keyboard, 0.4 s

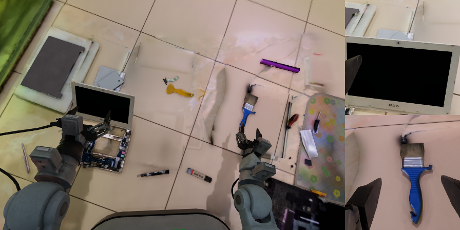R 368 679 68, 31 51 80, 93 1 -37, 65. L -216 560 113, 9 58 81, 99 0 -11, 101. Camera 793, 7 98 17, 100 -7 0

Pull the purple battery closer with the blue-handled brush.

R> d4 f7 s2 e2 l1 x5
